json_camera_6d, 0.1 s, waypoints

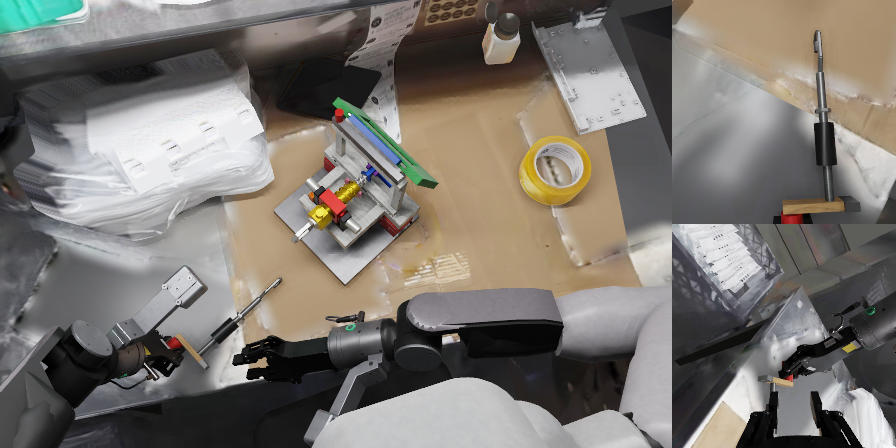R -123 202 965, -89 22 39, -43 -67 -61, 30. L -259 193 1071, 20 10 97, 69 69 -22, 20. Camera 1099, 0 -30 -95
{"right": {"position": [-0.123, 0.202, 0.965], "rotation": [-0.129, 0.710, -0.693, -0.430, -0.669, -0.606], "gripper": 0.030}, "left": {"position": [-0.259, 0.193, 1.071], "rotation": [0.690, -0.721, -0.066, 0.695, 0.685, -0.219], "gripper": 0.020}}

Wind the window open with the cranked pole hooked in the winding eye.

{"right": {"position": [-0.119, 0.204, 0.964], "rotation": [-0.135, 0.709, -0.692, -0.439, -0.669, -0.600], "gripper": 0.029}, "left": {"position": [-0.259, 0.194, 1.073], "rotation": [0.689, -0.721, -0.064, 0.695, 0.684, -0.220], "gripper": 0.036}}
